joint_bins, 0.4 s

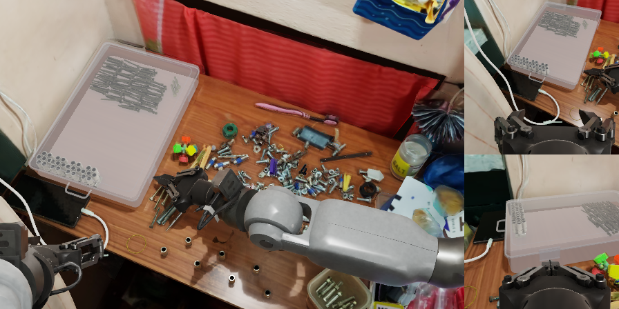R joints -10 53 -46 97 64 -21 13, 583 93 25, 59 65 -48, 74 -67 0, 0. L joints 97 21 -72 -135 -147 30 -59, 420 225 194, 57 -6 -82, -14 -99 -3, 89. Camera 125 22 914, 48 -9 -87, -19 -98 0

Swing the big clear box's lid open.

137 125 137 141 139 116 134 0 128 128 128 128 128 128 128 255
